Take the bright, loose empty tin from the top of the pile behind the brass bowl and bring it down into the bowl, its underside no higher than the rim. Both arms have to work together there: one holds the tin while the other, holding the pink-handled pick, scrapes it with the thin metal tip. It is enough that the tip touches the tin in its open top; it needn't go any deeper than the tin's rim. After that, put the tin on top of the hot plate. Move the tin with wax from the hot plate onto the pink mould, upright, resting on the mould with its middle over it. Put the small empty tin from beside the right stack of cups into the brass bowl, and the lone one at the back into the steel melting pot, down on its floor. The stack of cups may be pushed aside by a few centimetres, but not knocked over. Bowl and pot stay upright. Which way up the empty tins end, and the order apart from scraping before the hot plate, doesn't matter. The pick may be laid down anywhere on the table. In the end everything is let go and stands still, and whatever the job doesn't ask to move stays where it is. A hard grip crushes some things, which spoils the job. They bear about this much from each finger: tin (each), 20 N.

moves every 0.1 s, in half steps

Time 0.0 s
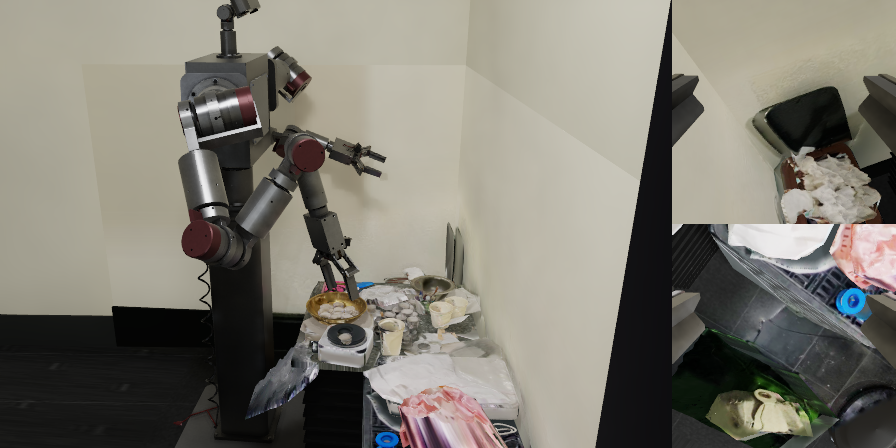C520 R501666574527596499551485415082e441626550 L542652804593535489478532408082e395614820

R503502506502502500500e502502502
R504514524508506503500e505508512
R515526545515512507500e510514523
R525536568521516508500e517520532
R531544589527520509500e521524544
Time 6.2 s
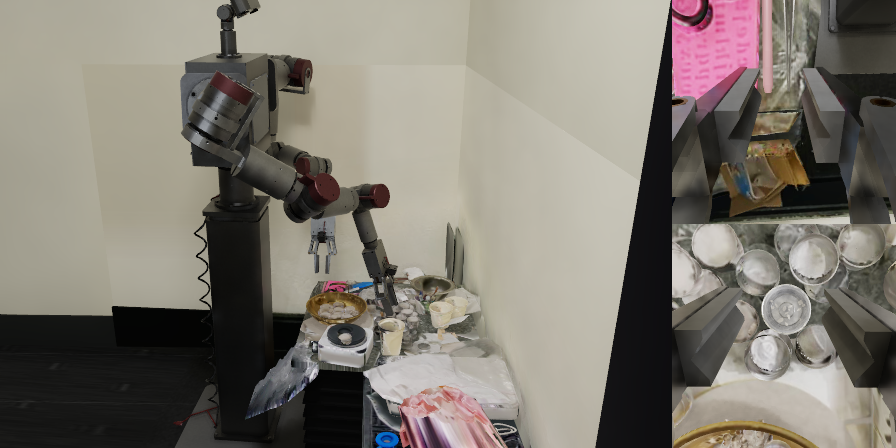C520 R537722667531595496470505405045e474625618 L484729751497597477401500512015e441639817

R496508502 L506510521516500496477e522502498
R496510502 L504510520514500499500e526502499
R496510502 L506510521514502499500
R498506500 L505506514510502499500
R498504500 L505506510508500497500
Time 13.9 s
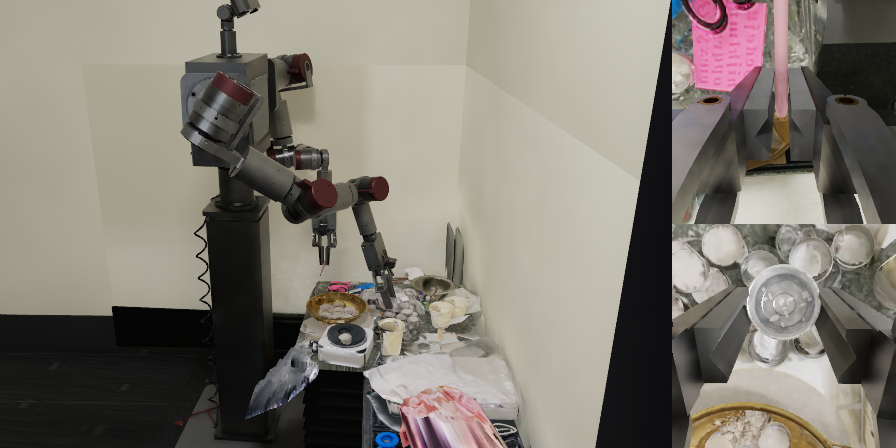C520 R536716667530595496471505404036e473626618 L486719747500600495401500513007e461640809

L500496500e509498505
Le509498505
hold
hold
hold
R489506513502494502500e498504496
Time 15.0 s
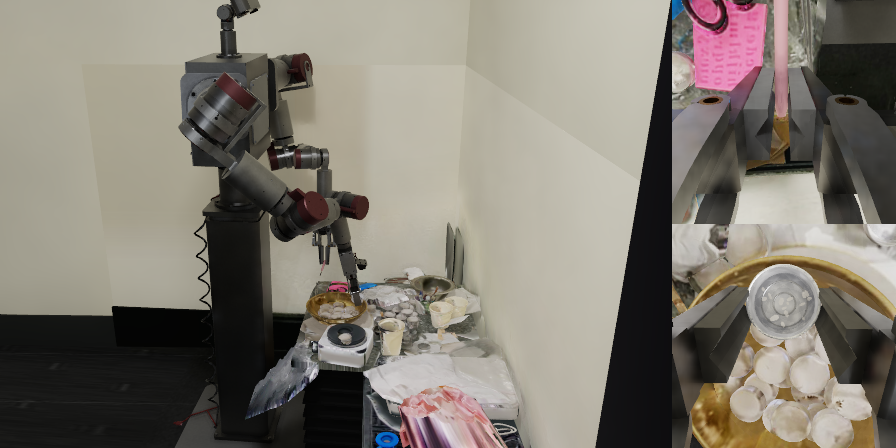C520 R508724690518594528514525404036e466633608 L486718747499600495401500512007e462640809

R386516542517470510500e474520466
R451508515507488505500e488508485
R490504499
hold
hold
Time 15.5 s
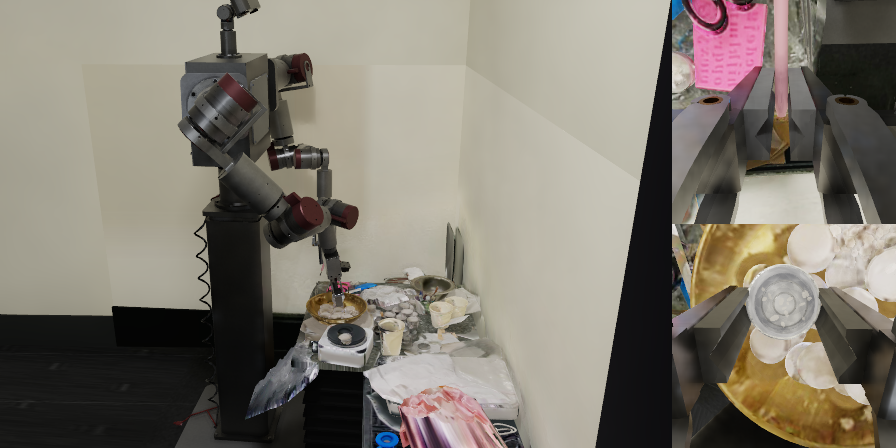C520 R497726693512593534522530407036e463636604 L486718747499600495401500512007e463640809

hold
L514500495499504494500e504500502
L550500483498516480500e514498503
L597496464496530462500e526494503
L631486442494546446500e539492504
L646468418493560436500e549488507
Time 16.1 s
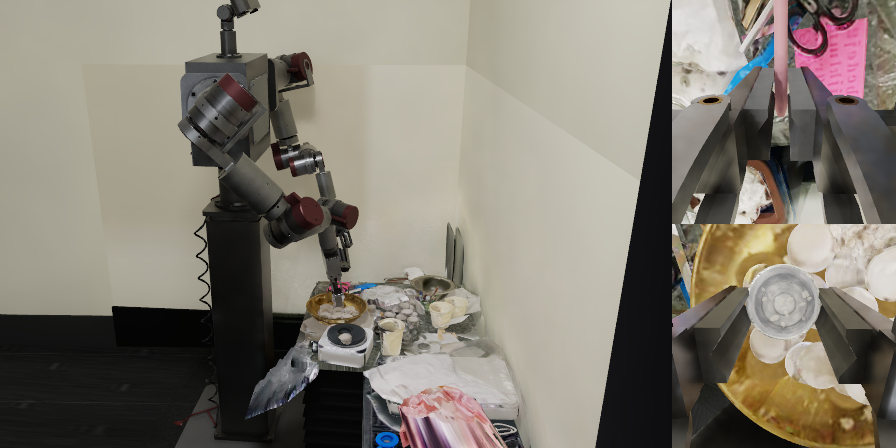C520 R497726693512594533522530407036e463636604 L507716736528595487413531538007e468638810

L638448399497572430500e553486507
L612436382500582426500e555482506
L571432374502588427500e553480507
L530440378507590433500e551480509
L489460399512582442500e543482506
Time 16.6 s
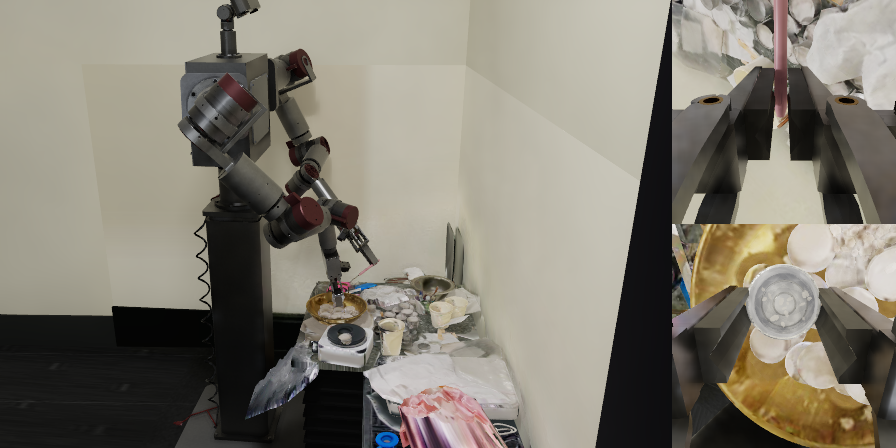C520 R497726693512594534522530407036e463636604 L525701705557566451495562578007e481634811

L465478419513572450500e537484504
L460492446510556463500e526486503
L473498471508534477500e517492504
L491500491503512492500e506496501
hold
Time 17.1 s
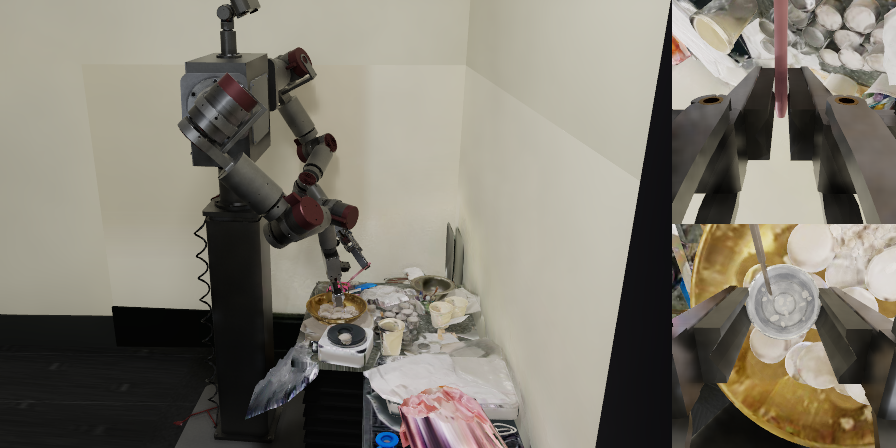C520 R497726693512594534522530407036e463636604 L519699694551557436536553577007e486632812

hold
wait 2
R500506500 L500510502
R500512500 L498522504
R498514500 L496526504
R498514502 L494526505
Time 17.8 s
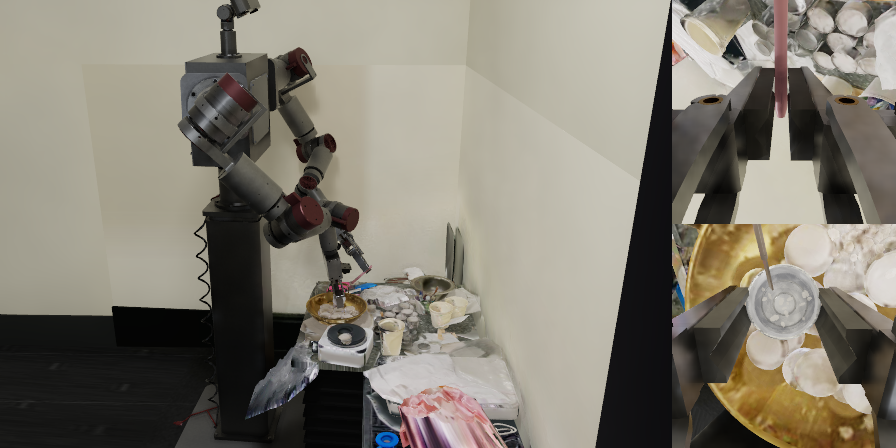C520 R498727693512593534522530407036e463636604 L520702695552557436536553577007e486632812

R498514502e483506506 L494524503
R500514500e481506506 L494526503
R496510500 L494526503
R498504500 L496526502
L494524505
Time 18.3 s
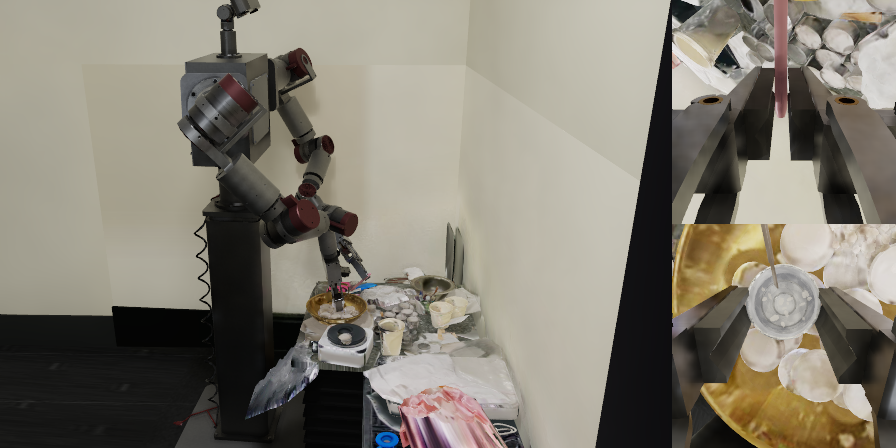C520 R497730693512594534523530407036e461636605 L519709696552557436536553577007e484633811

L490520505
L488518503
L488516503
L493512495
L497510486
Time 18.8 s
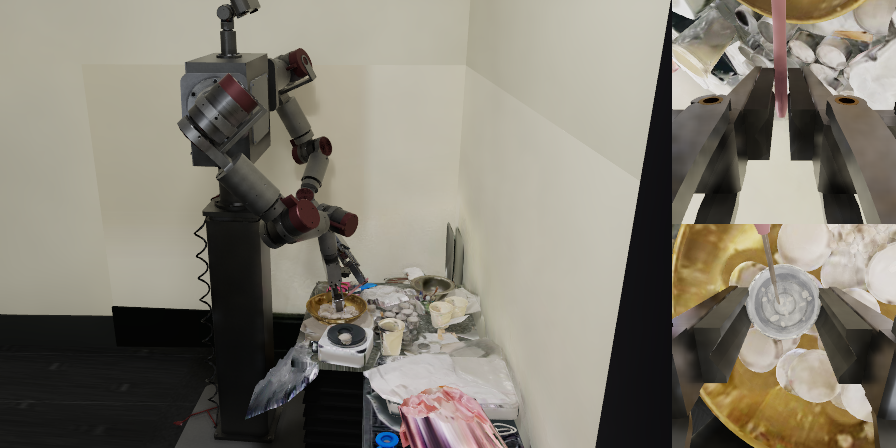C520 R497731693512594533522530407036e461636605 L517713696552557436536553577007e482634810

L498504482
L498502480
L498500478
L498498478
L494496485
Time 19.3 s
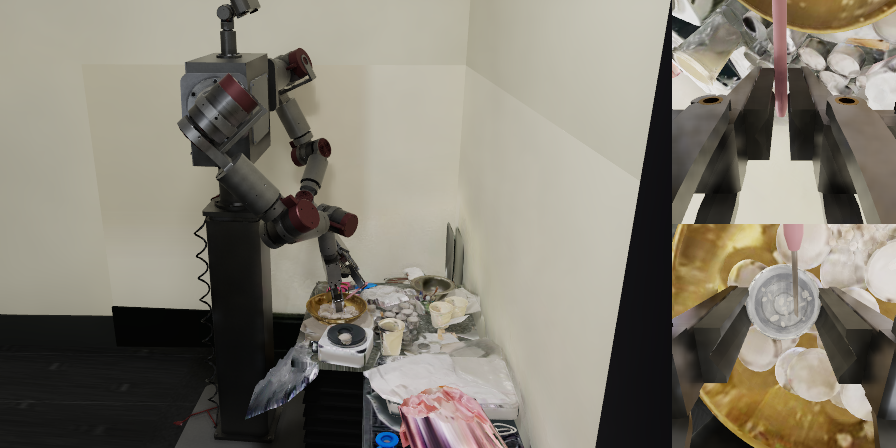C520 R497731693511594533522530407036e461637605 L516714692551557436536553577007e481634805

L495494488
L490494499
L485494506
L485494512
L488494515
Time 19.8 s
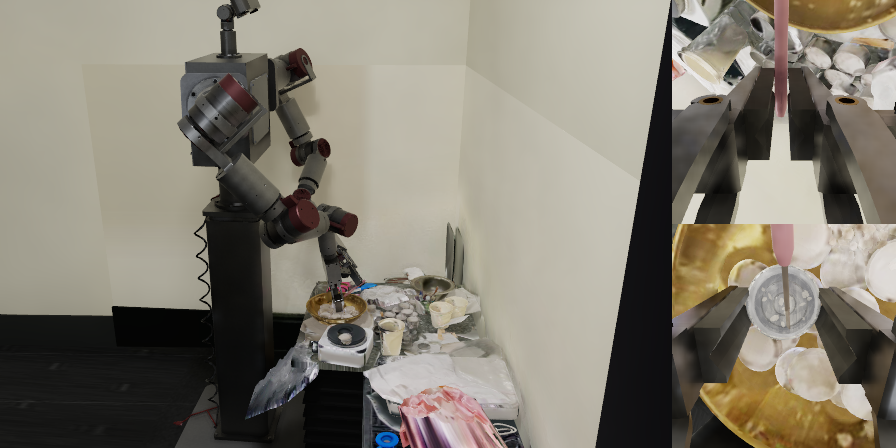C520 R497731693511594533522530407036e461637605 L514712692552557436537552577007e481634806

L501492512
L513490507
L521486504
L523484506
L521482504
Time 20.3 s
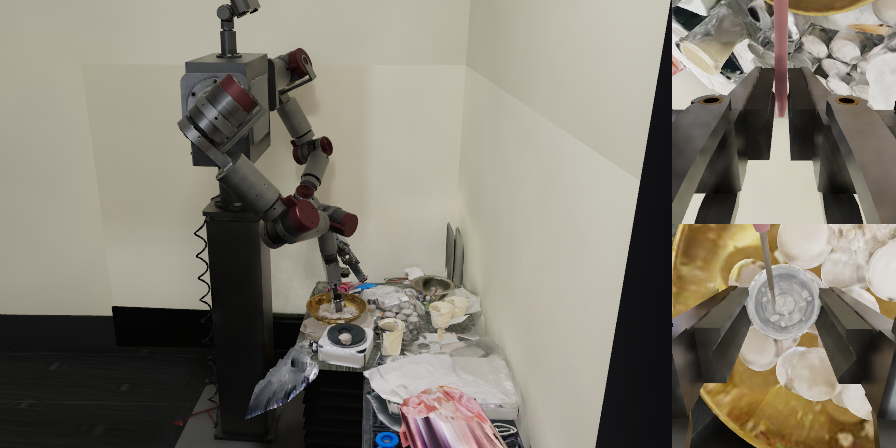C520 R497731693511594533522530407036e461637605 L517709694551557436536553577007e483633809

L518480502
L516478500
L514480501
L510488501
R500494502 L510488501
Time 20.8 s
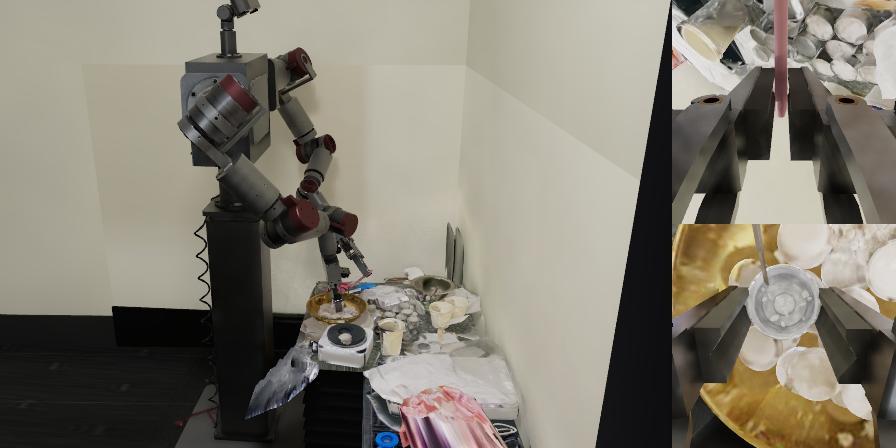C520 R497730693511594533523530407036e461637605 L520705694551558436536553577007e486632811

R500488500 L514482501
R500486500 L516478500
R500486500 L516478500
R500488498 L516478500
R500488498 L516478500
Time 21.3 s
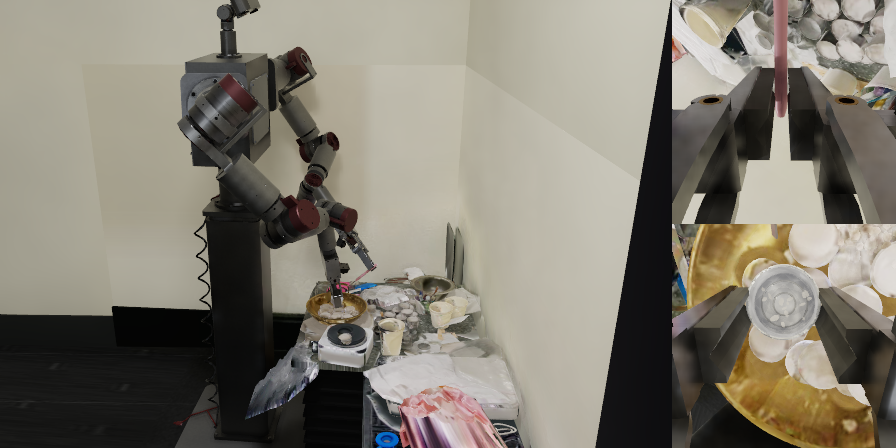C520 R496727693511594534523530408036e461636605 L524699694551558436536553577007e489630812

R500488500 L516478500
R500486500 L516478500
R500492500 L510488501
L504496502
hold
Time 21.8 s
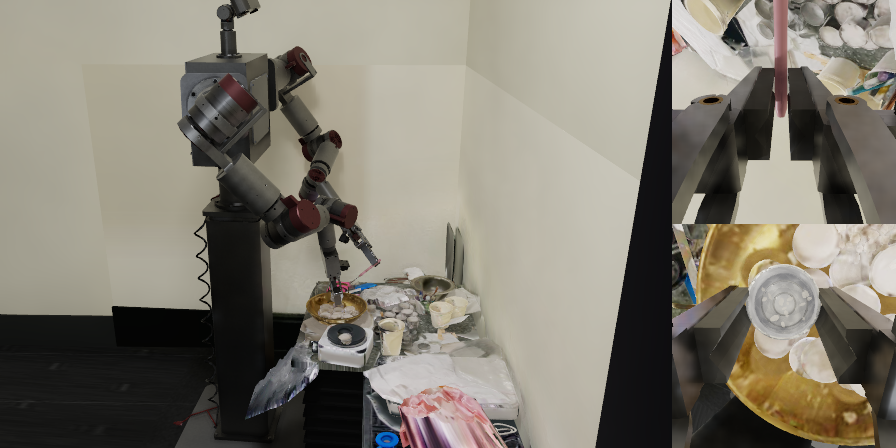C520 R496725693511594534523530408036e461636605 L526696694551557436536553577007e490629813

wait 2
L507500505498492504500e498502500
L518504522494474519500e488508497
L529514549488448535500e472516497
L520534580485426552500e457524494
L491558608489414564500e447528493
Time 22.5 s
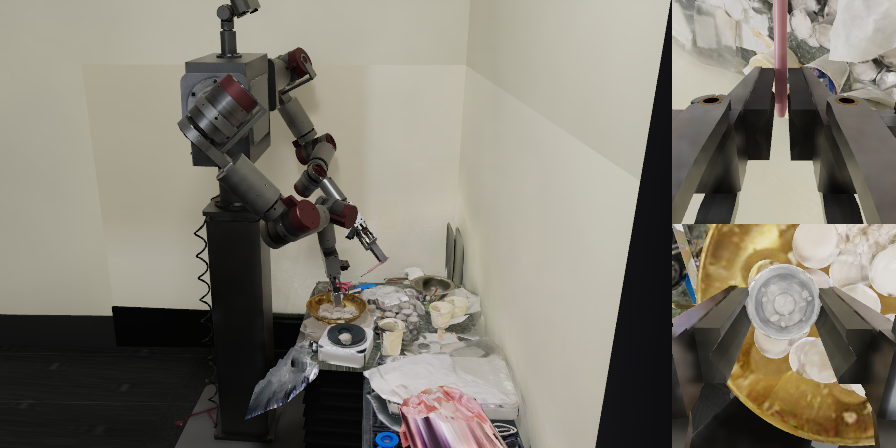C520 R496725693511594534523530408036e461636605 L533700708557569455484563576007e484632812

L449580628492406575500e437528493
L399588633496408579500e431528493
L352584628502412580500e429524493
L326566609508424578500e431520493
L328542582509440567500e439516492
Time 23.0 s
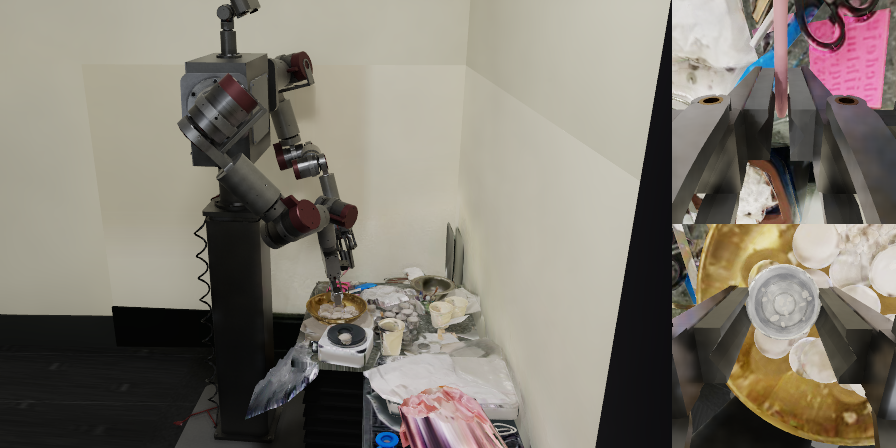C520 R496725693511594534523530408036e461636605 L503720741519598491406521528007e469638810

L355520555508456554500e451510497
L407508532505474532500e470506499
L461502510501490512500e486502501
L490500501
hold
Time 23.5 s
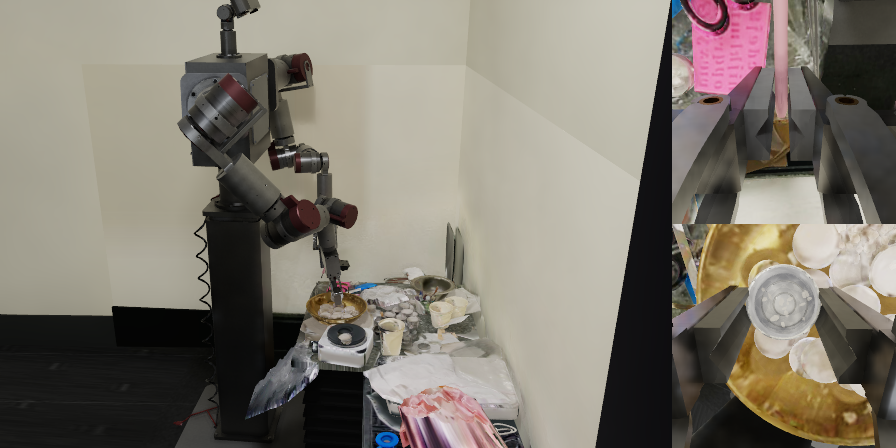C520 R496725693511594534523530408036e461637604 L487722747500600495401501512007e463640810

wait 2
R503498488e495504490
R508494459498496496500e483510468
R519490416495492492500e470516441
R530488368491492489500e457518418
R538486327484492486500e448514405
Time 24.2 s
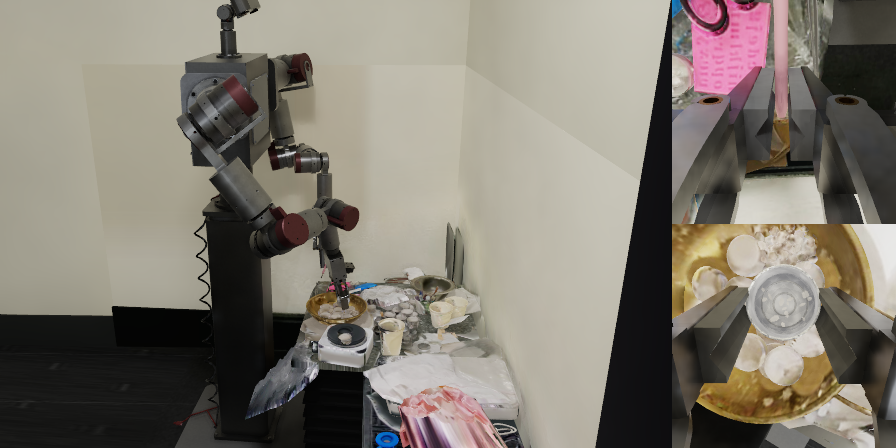C520 R502721674516594531532524408036e455639592 L487722747500600495401501512007e463640810

R540482305478492484500e444508403
R538478303476494484500e446500409
R529478330476494486500e456494426
R514486388483498492500e471494453
R503496453494500497500e488498479
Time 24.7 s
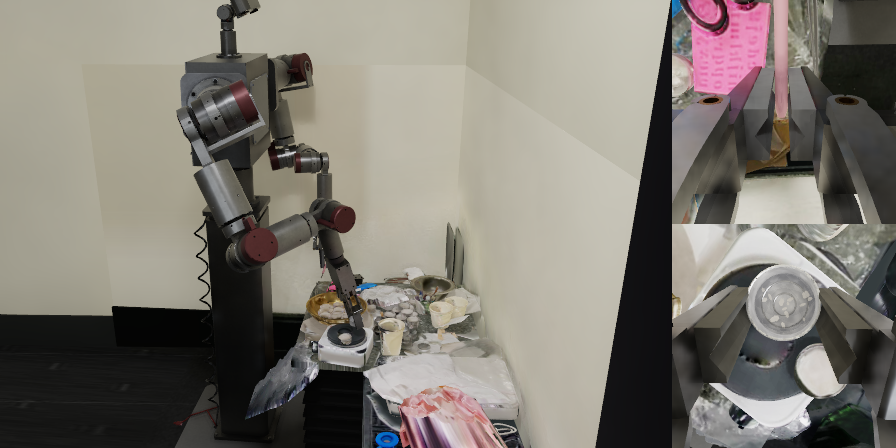C520 R509716637526595516539505408036e445639575 L487722747500600495401501512007e463640810

R499500490
hold
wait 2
R500504500 L500510500
R502510498 L500520500
R502512498 L500524500
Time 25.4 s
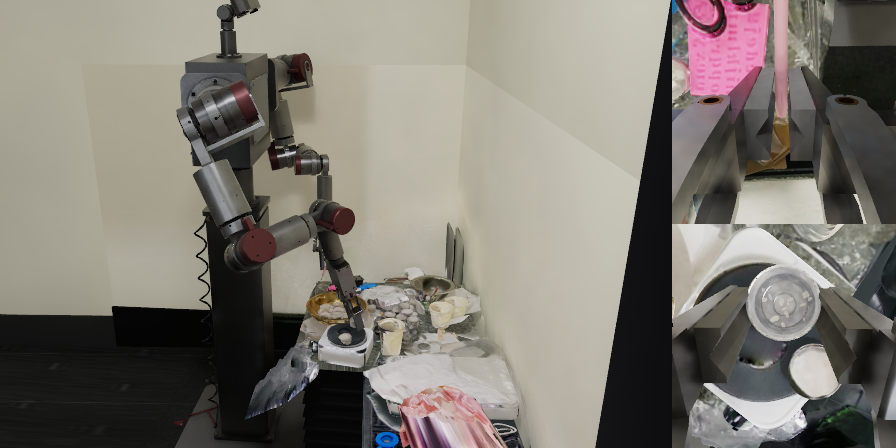C520 R510716636526595516539504408036e444639574 L487724746500600495401501512007e463640810

R500512500 L500524500
R500512500 L500524500
R500512500 L500524502
R500510500 L500524502
R500510500 L500524500
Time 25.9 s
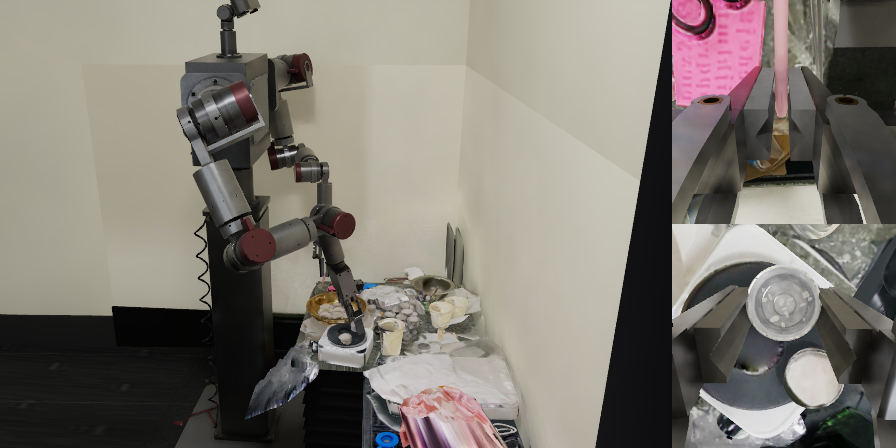C520 R510719636526595516539505408036e444639574 L487730746500600494401501512007e462640810

R500510500 L500524500
R500510500 L500522500
R500508500 L500522502
R498506500 L500522500
R498504500 L500514500
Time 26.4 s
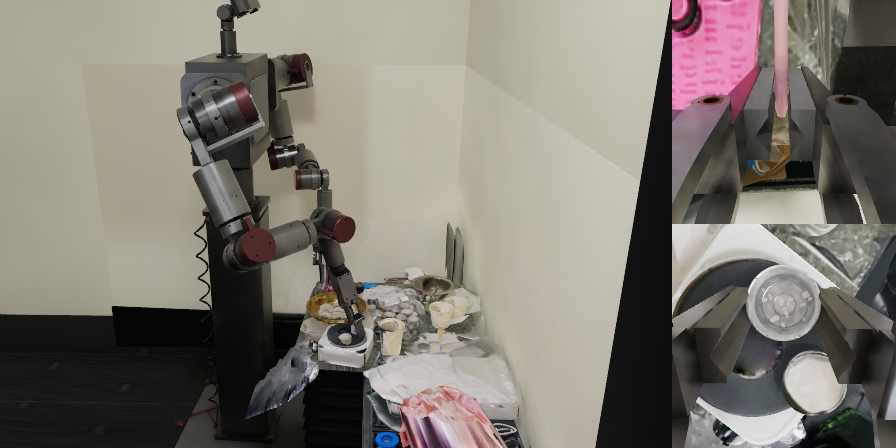C520 R510721635526595516539505408036e444639574 L487736746500600495401501512007e462640810

R498504502 L500506500
R500502502500500500514 L502502500500500500514
R500500500500500500514 L502500500500500500508
R500500500500500500510
hold
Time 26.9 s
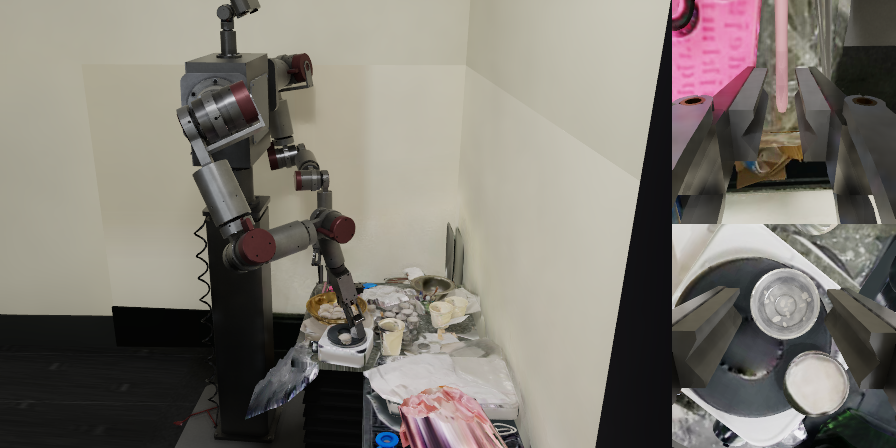C520 R510721636526595516539505408048e444639574 L487736747500600495401500512016e462640810

hold
hold
hold
R500492500 L500490500500500500537
R500484500 L500480500500500500537
R498480496 L502476500498500500525
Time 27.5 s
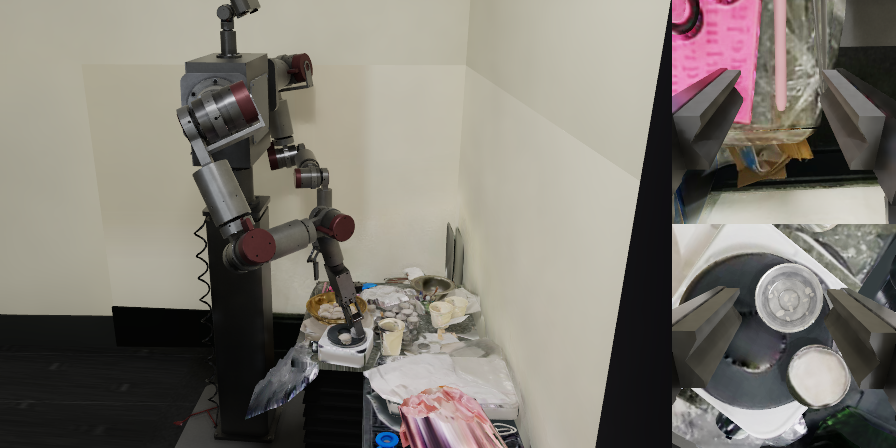C520 R509720636526595515539504408048e444639574 L487734746500600494401501512048e462640810

R495480494 L504476500496498500507
R495482490 L506476501494494501500
R493484491 L506476499494494501500
R491486489 L508476501494494501500
R491486487 L510476501494492501500
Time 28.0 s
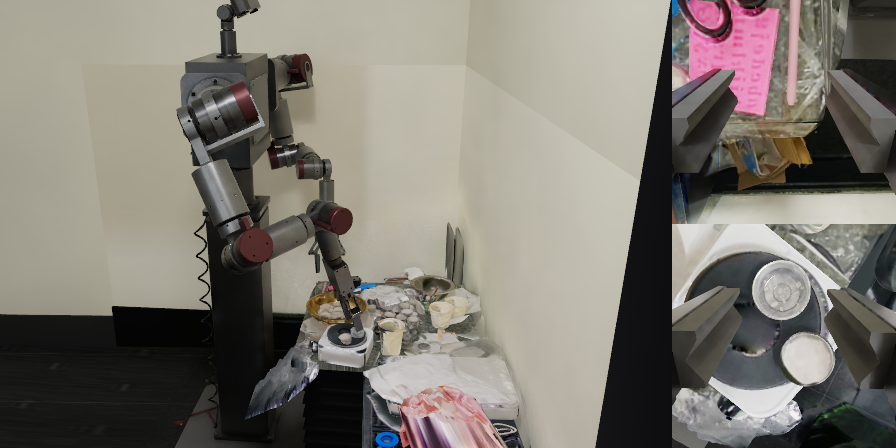C520 R508715634526595515539504408048e443639572 L489727745500599489400501508051e462639813

R490486485 L508478501492492501500
R490488485 L508478499492492501500
R490488485 L508478501494492501500
R491486487 L508478499494494501500
R491486487 L508478501492494501500
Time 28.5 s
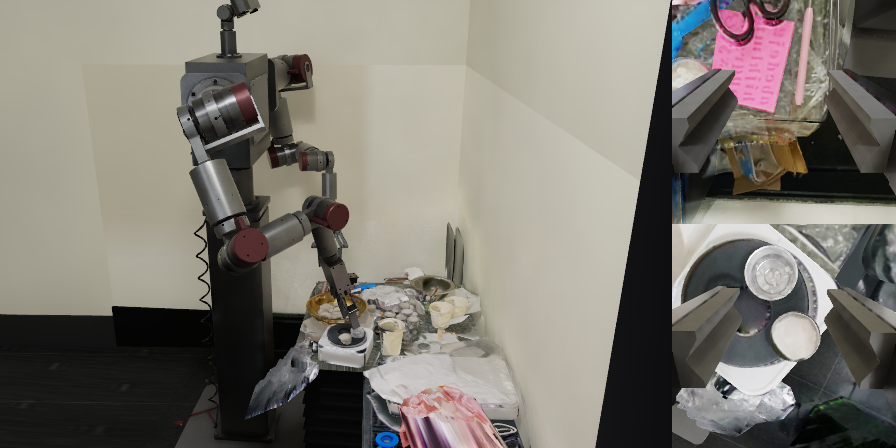C520 R506711630526595515539504408048e442638569 L491721745500598482400501501051e461639817

R491488487 L508478501492494501500
R493494491 L504488502
R498500496
hold
hold
R496508496498500502500
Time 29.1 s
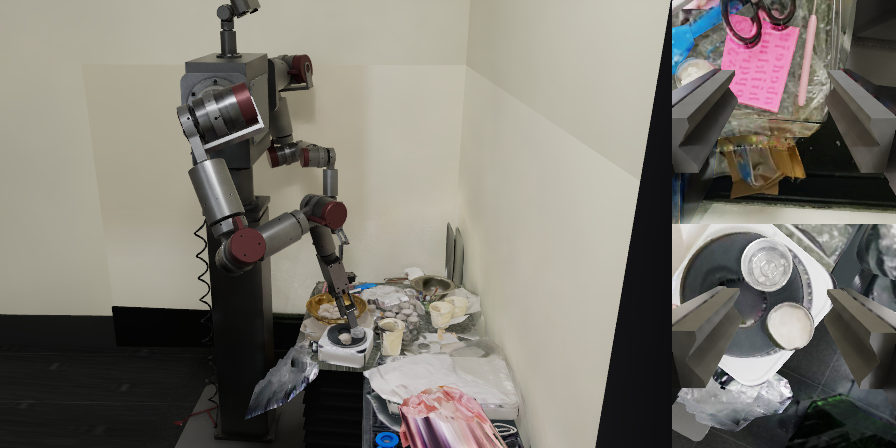C520 R505711629526595515539504408048e441638567 L492719745501598479400500499051e461639819

R491518495494500503500
R491522493494500503500
R489524495494500503500
R491524495
R492522497496500502500
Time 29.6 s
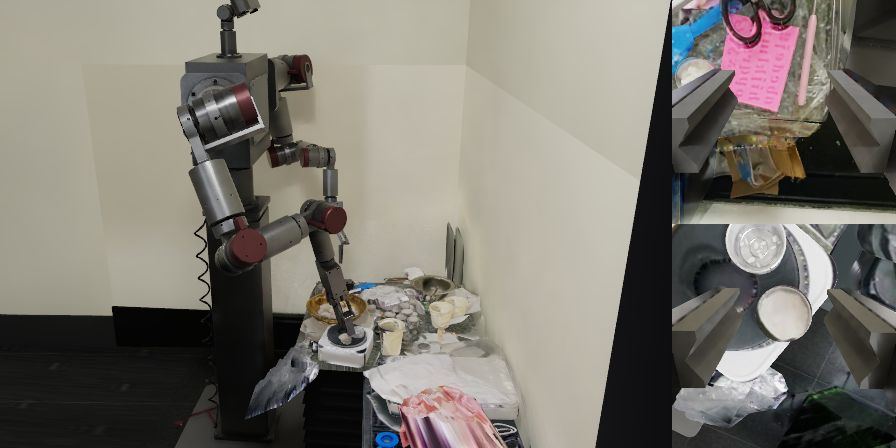C520 R503716627524596511539501408048e440638569 L492719745501598479400500499051e461639819

R494524497
R496524498496500500500
R498522500
R498522502
R500514500
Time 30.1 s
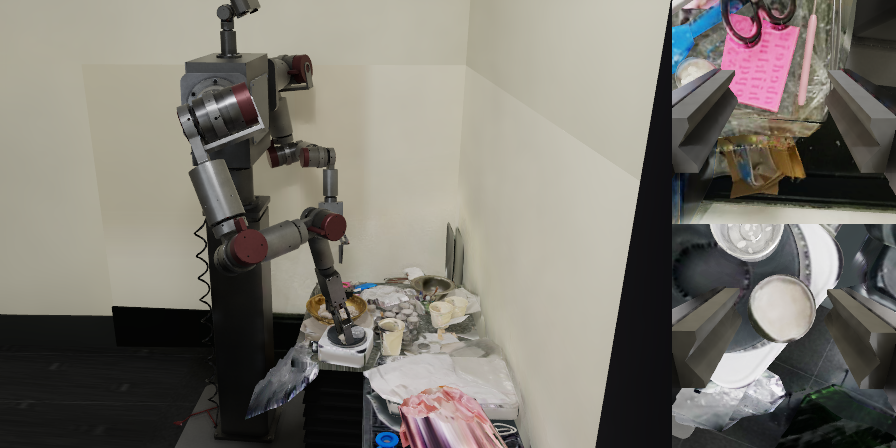C520 R502722627524597509538499408048e440639570 L492719745501598479400500499051e461639819

R498506500
R500504500
R500502500502500500495
R500500500500500500495
R498500500500500500491
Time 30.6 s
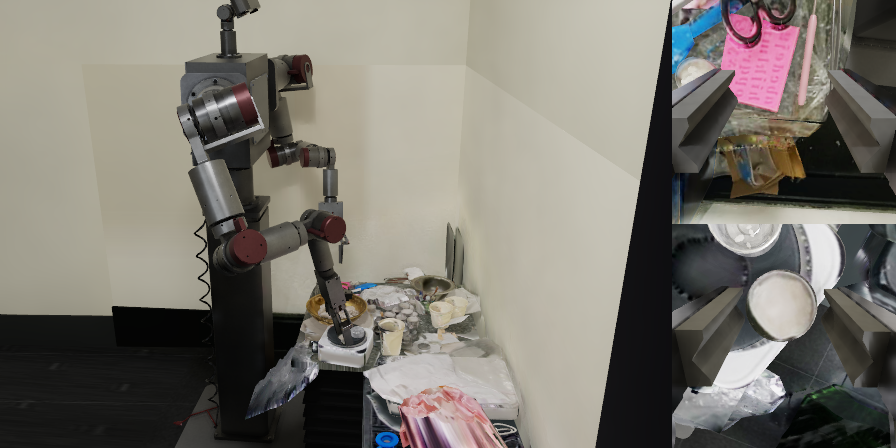C520 R502723626524597509538499408044e439639570 L492719745501598479400500499051e461639819

R500500502500500500491
R500500500500500500491
R500500500500500500491
R500502500500500500491
R500500500500500500495
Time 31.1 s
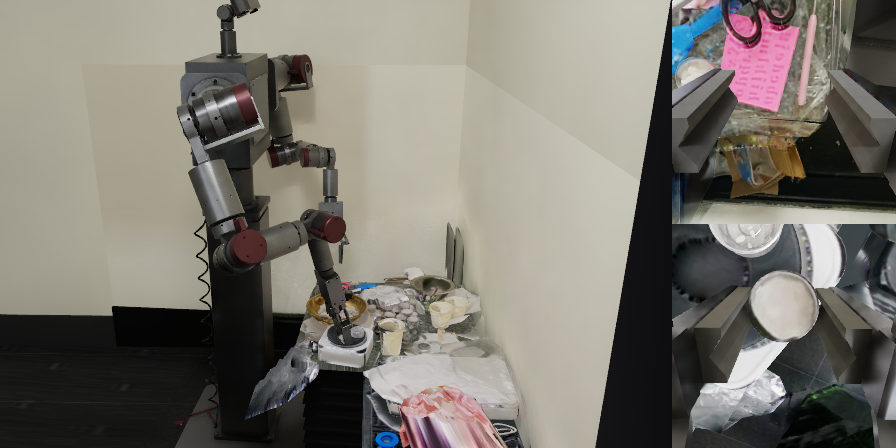C520 R502722627524597509538499408036e439639570 L492719745501598479400500499051e461639819

R500500500500500500495
R500490500500500500495
R500480500500500500506
R500476500
R500476500
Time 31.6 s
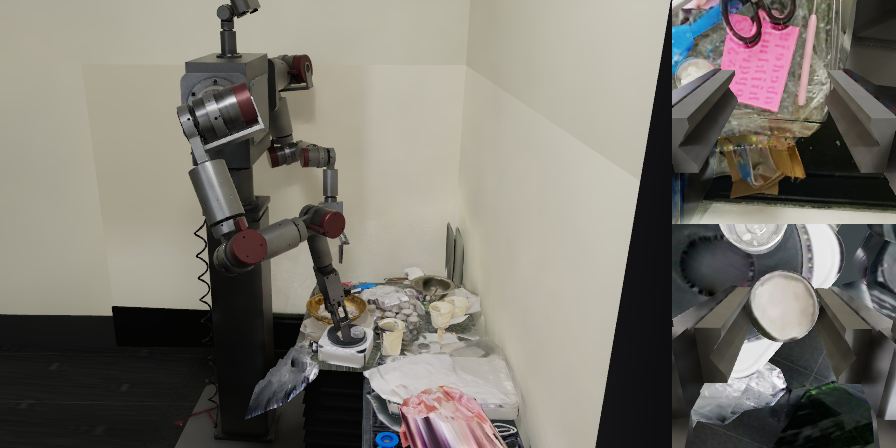C520 R501719627523597509539499408036e440639570 L492719745501598479400500499051e461639819

R502476500
R502476498
R502476498
R500476500
R500486500
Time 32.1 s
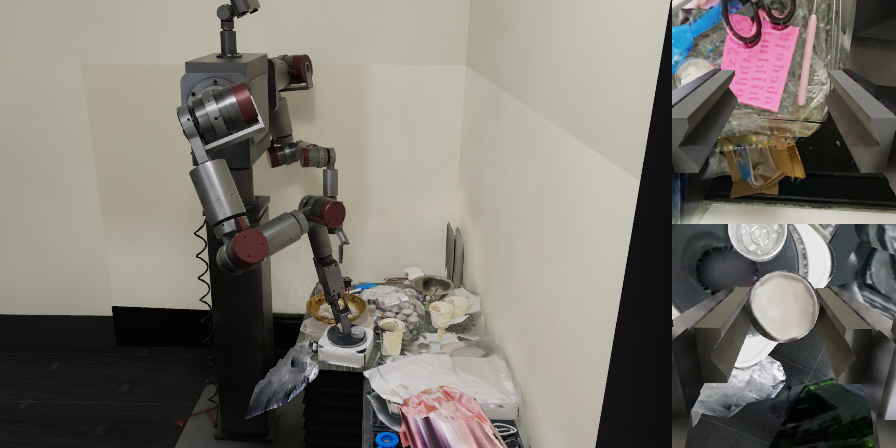C520 R501713627523597509539499408036e441638570 L492719745501598479400500499051e461639819

hold
hold
hold
R501504512502498502500e505502506
R499514548504494504500e517506524
R498524593509488505500e531510551
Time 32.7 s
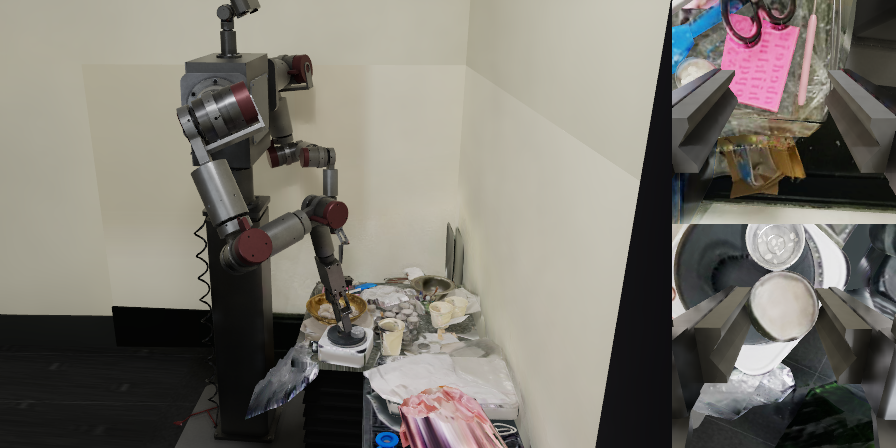C520 R501715633521597511541502409036e444639574 L492719745501598479400500499051e461639819

R496528635511480507500e544510574
R493528662511474507500e554506593
R490524676509470505500e559498606
R488520674504468502500e560488612
R493514660502466498500e558478613
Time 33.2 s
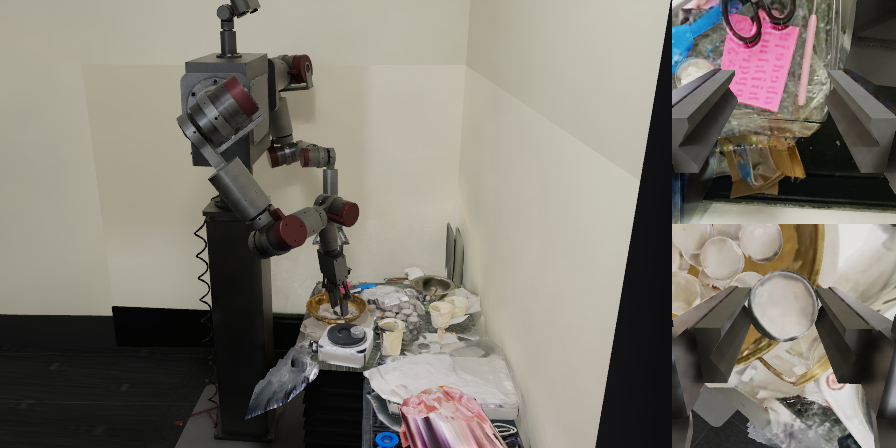C520 R498723672512597521562509422036e457638597 L492719745501598479400500499051e461639819

R498506637499468494500e549470603
R506502614495472490500e540466596
R511498589495476486500e531466583
R513496563495482488500e520472560
R510496535497488492500e510482537
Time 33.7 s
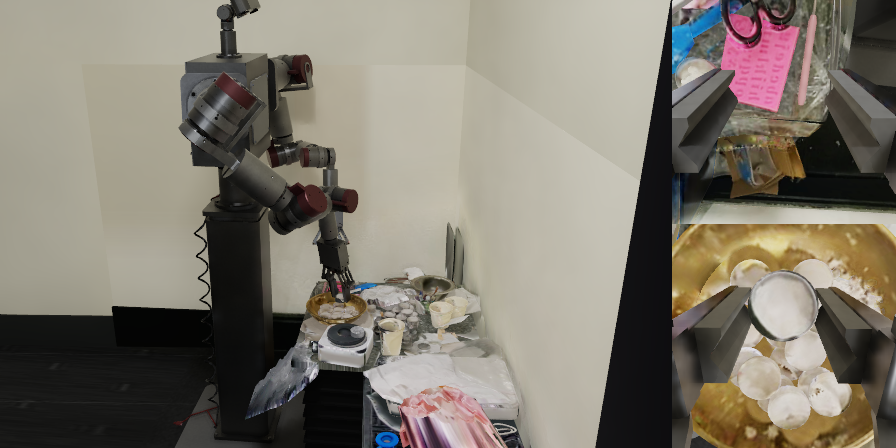C520 R500725693515597519576501435036e465632616 L492719745501598479400500499051e461639819

R506496517500494496500e504492516
hold
hold
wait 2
R500510500
R500520500
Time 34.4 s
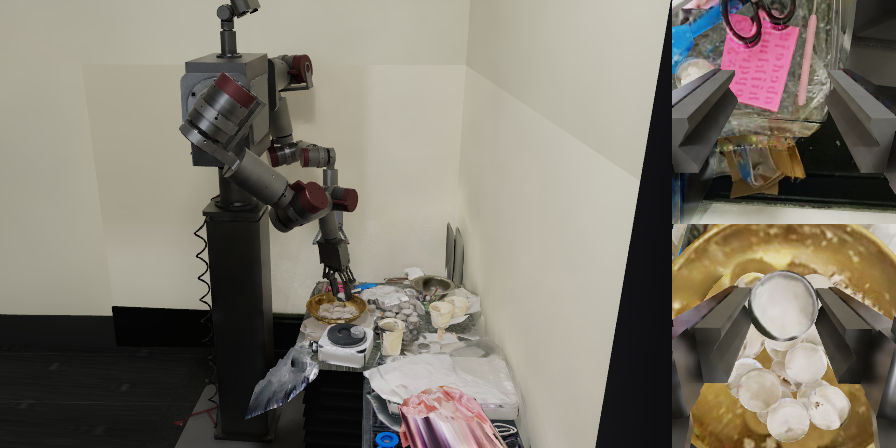C520 R501726696517597519578499438036e465631618 L492719745501598479400500499051e461639819

R498522500
R498520500
R498520500
R498520500
R498514500
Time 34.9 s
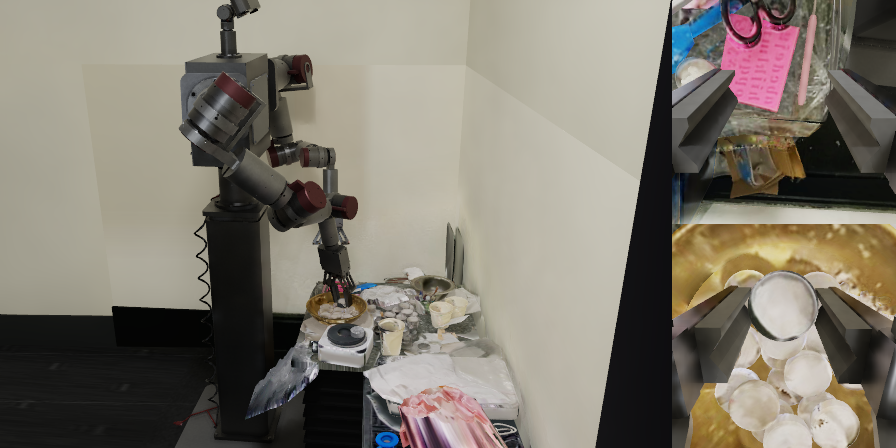C520 R501730696517597519578499438036e464631620 L492719745501598479400500499051e461639819

R500506500e487502507
R500502500500500500518e489502507
R496502500500502502518
R498500500500500500513
hold
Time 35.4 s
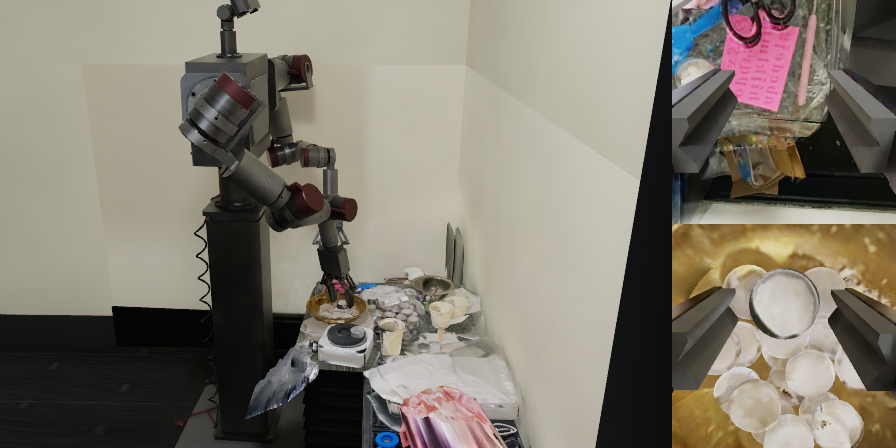C520 R501731696516597519578499438052e463631620 L492719745501598479400500499051e461639819

hold
hold
hold
R500492500
R500482500
R502478500
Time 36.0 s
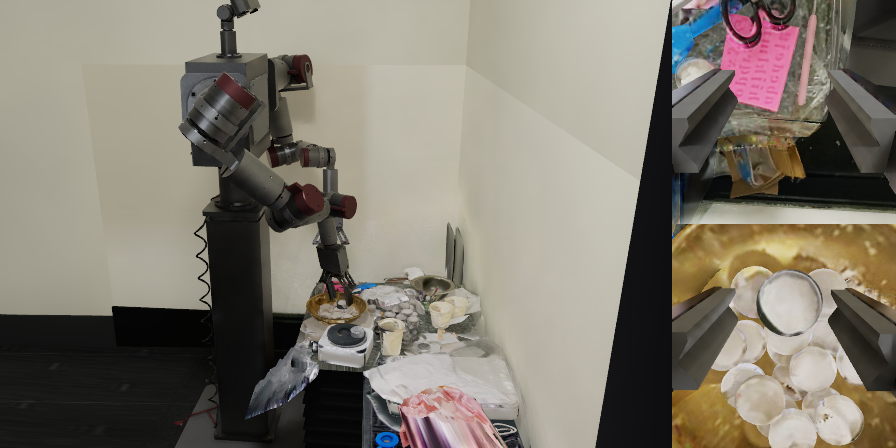C520 R500729696516597519579499438052e463632620 L492719745501598479400500499051e461639819

R502476500
R502476498
R502476498
R502478498
R502478500
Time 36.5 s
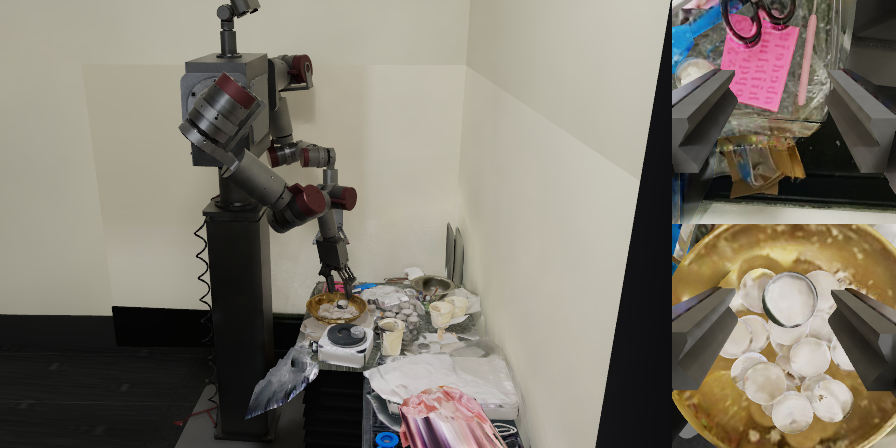C520 R500723696516597519579499438052e464631618 L492719745501598479400500499051e461639819

R502476500
R502476500
R502478500
R502478500
R502486500
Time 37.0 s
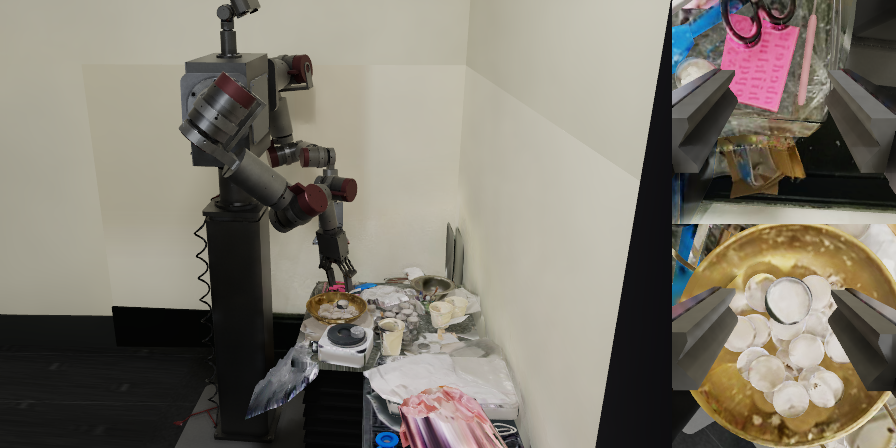C520 R500718696516597519579499438052e466631618 L492719745501598479400500499051e461639819

R502496500
hold
hold
R538510476500512500500e507500489
R628530414504542498500e524498461
R723548328505574493500e539498428
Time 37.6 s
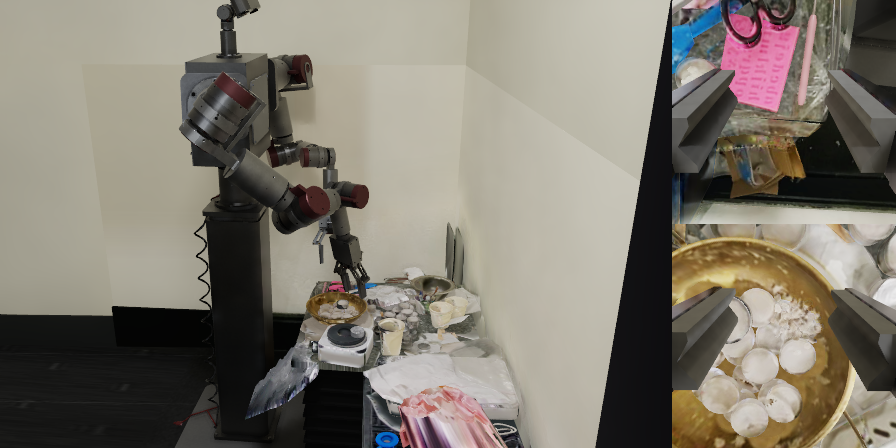C520 R517721684521596518564500423052e468631613 L492719745501598479400500499051e461639819

R655534367501552494500e527496449
R654528335501554492500e526494443
R681524290505566487500e529490431
R644518300501556490500e523492435
R555506410500522496500e509496471
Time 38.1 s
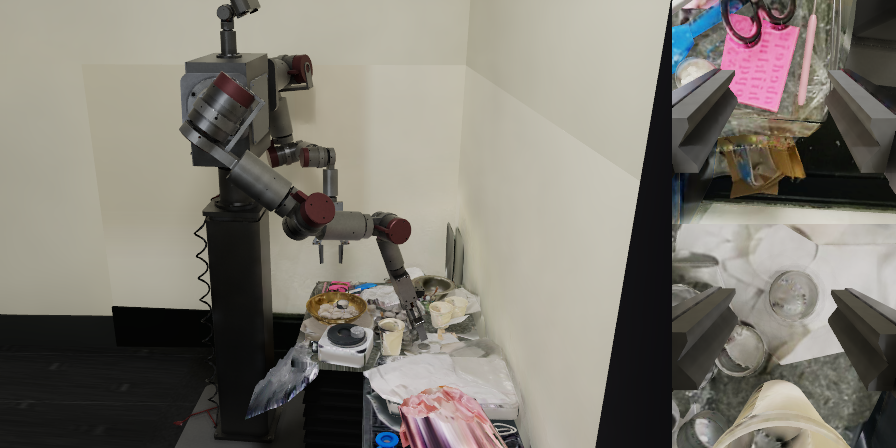C520 R555728641534594506521498402052e475629599 L492719745501598479400500499051e461639819

R512500481
hold
hold
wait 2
L497500486e503500494
L486502447494502503500e522500478
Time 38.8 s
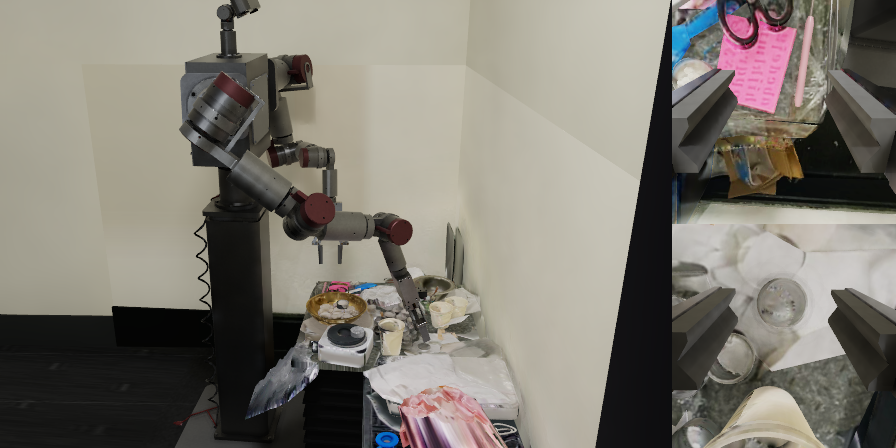C520 R556727640535594506520499402052e475629598 L490719743500598479400499499051e462639817

L475502400489506507500e546498455
L468502371489510509500e570492434
L467502359491510507500e584482417
L476504366494506505500e591468406
L494508384500502502500e590456400
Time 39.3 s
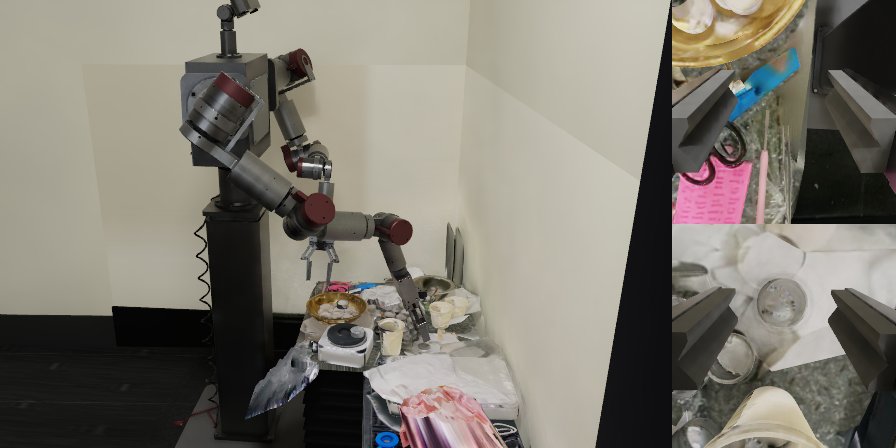C520 R556727641535594506520499402052e475629598 L481722712491596473400491503051e479634799

L522510407504498498500e586444401
L553508426505492493500e575436408
L577506444507486489500e562434417
L588498455505484485500e547438431
L581492465503486488500e533450448
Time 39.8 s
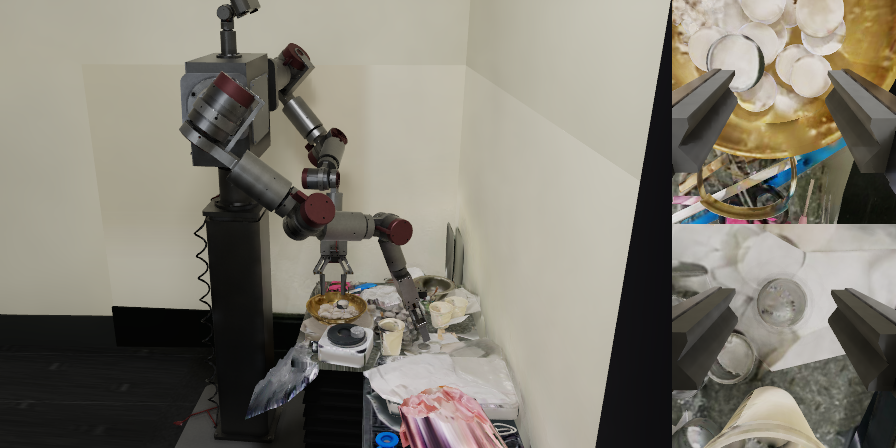C520 R556727641535594506520499402052e475629598 L495725697499598478400497491051e495620779

L556492480501492492500e519468470
L525494489e507488487
L506498495
hold
hold
